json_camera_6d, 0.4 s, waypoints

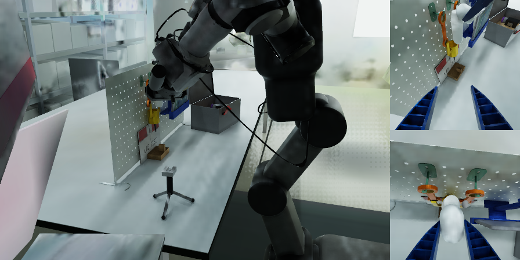R -109 -188 1276, -54 70 46, 21 -42 88, 34. L -102 -103 1086, -20 18 96, 97 -9 22, 49. Camera 575, 0 -94 -34
{"right": {"position": [-0.109, -0.188, 1.276], "rotation": [-0.814, -0.575, -0.080, 0.209, -0.418, 0.884], "gripper": 0.034}, "left": {"position": [-0.102, -0.103, 1.086], "rotation": [-0.126, -0.979, 0.162, 0.972, -0.089, 0.215], "gripper": 0.049}}

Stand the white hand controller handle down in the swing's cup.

{"right": {"position": [-0.130, -0.185, 1.281], "rotation": [-0.805, -0.588, -0.081, 0.215, -0.415, 0.884], "gripper": 0.000}, "left": {"position": [-0.102, -0.103, 1.086], "rotation": [-0.125, -0.979, 0.163, 0.972, -0.089, 0.216], "gripper": 0.050}}
